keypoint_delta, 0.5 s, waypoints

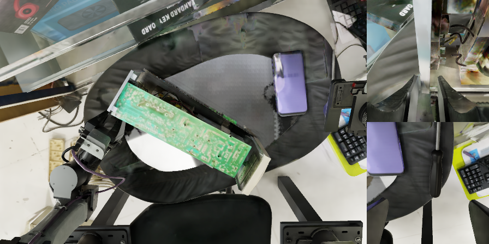R 297 646 -84, -1 94 33, 100 -1 7, 86. L -189 738 -98, 51 13 85, 85 2 -52, 21. Camera 784, -6 98 -18, 100 6 0

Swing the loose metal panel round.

R500500500496500500505499500 L498508492492507504498508498
